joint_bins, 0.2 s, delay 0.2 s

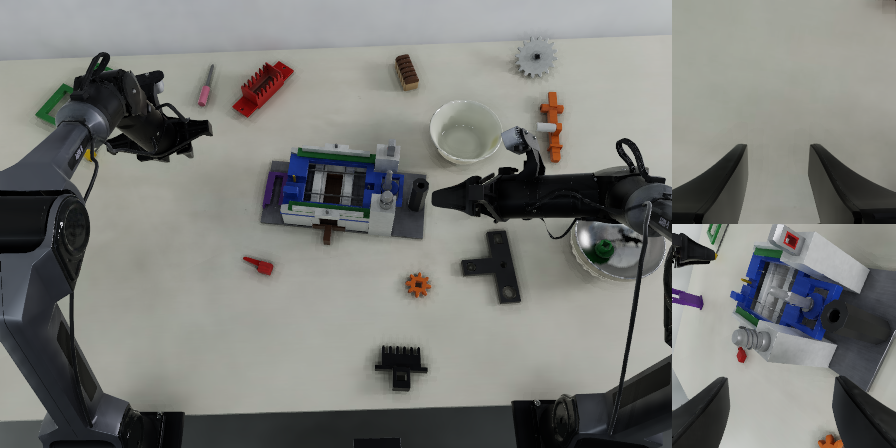R joints -8 101 -44 75 63 -70, 316 -162 140, 25 81 -52, 26 -58 -77, 60. L joints 0 118 -86 -8 49 -4, 449 277 79, 20 -7 -98, 12 -99 10, 35. Camera -17 -1 830, 40 1 -92, -2 -100 -2

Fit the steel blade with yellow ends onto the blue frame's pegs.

128 128 128 128 128 128 154 139 142 109 150 135 74 90
